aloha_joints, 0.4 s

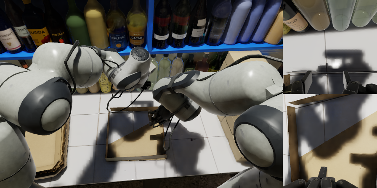R joints 27 -6 -6 -154 58 148 -29, 383 -78 139, 3 50 -87, 1 -87 -50, 0. L joints -21 16 -11 -119 26 146 -51, 564 -4 176, 30 5 -95, -1 -100 -6, 56. Camera -110 -21 962, 64 -1 -77, -2 -100 0
[-0.363, 0.288, -0.191, -2.078, 0.456, 2.543, -0.882, 0.64, 0.476, -0.097, -0.096, -2.696, 1.012, 2.587, -0.509, 0.00]

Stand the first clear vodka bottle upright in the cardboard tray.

[-0.558, 0.270, -0.047, -2.048, 1.009, 2.528, -1.381, 0.63, 0.239, -0.512, -0.116, -2.836, 0.552, 2.401, -0.262, 0.00]
